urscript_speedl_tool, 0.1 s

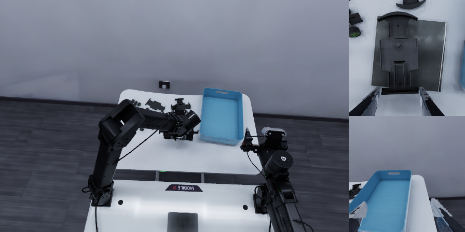R 338 731 400, -1 17 99, 99 11 -1, 88. L 30 886 473, 2 91 42, 100 0 -4, 49. Camera 938, 1 84 54, 100 -1 0

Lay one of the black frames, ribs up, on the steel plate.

speedl(in_tool([0.000, 0.000, 0.000, 0.00, 0.00, 0.00]), a=5) # right
rq_move(0) # right
speedl(in_tool([-0.020, 0.000, 0.050, 0.01, -0.01, 0.07]), a=5) # left
rq_move(148) # left
